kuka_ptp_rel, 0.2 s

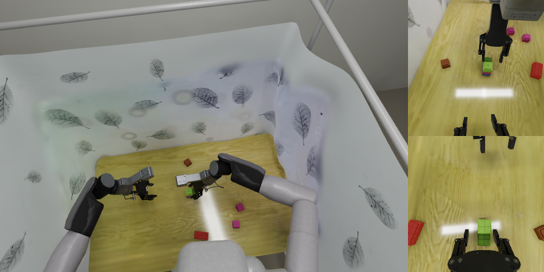R joints 68 25 -85 -85 30 40 50, 400 70 88, -6 49 -87, 99 10 -1, 49. L joints -38 70 47 -97 -24 24 -66, 410 252 122, 13 -53 -84, -97 -24 0, 50. Camera 61 16 1225, 48 -2 -88, -9 -100 -2

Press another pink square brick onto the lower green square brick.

R: PTP_REL {A1 2.33, A2 7.00, A3 0.54, A4 -6.80, A5 0.33, A6 -0.18, A7 3.15}
R: GRIP(50.4)
